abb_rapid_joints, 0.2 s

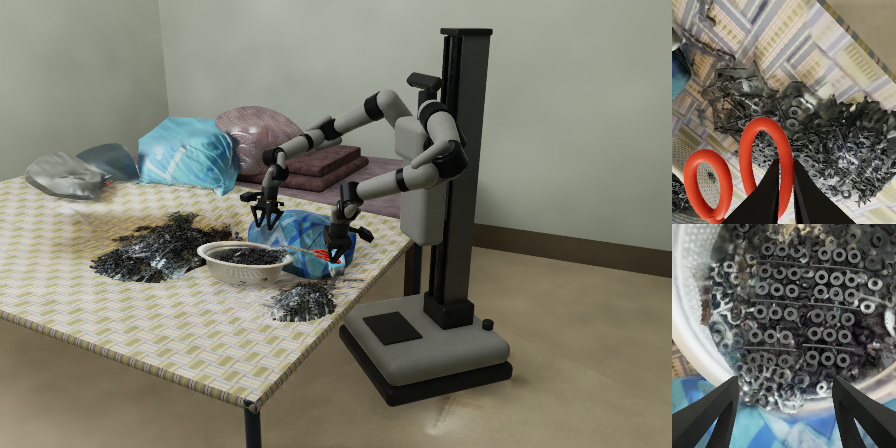R joints -48 44 -48 -92 78 62 10, 495 -174 150, 26 22 -94, 43 -90 -9, 59. L joints -54 63 -69 -113 -58 -43 -40, 361 142 133, 10 -20 -97, 10 98 -19, 9. Camera 930 1693 850, -33 -88 -34, -94 35 0
T_ROB_R: MoveAbsJ [-48.0,44.3,-48.5,-91.8,77.9,62.2,10.3], vmax, fine, tool0;
T_ROB_R: g_MoveTo 59.3;
T_ROB_L: MoveAbsJ [-53.9,63.1,-68.5,-112.7,-58.2,-43.1,-40.3], vmax, fine, tool0;
T_ROB_L: g_MoveTo 8.5;

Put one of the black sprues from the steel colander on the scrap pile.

T_ROB_R: MoveAbsJ [-46.1,43.2,-48.7,-89.8,76.7,59.5,14.5], vmax, fine, tool0;
T_ROB_R: g_MoveTo 60.7;
T_ROB_L: MoveAbsJ [-53.9,63.0,-68.5,-112.6,-59.5,-43.4,-40.1], vmax, fine, tool0;
T_ROB_L: g_MoveTo 0.0;
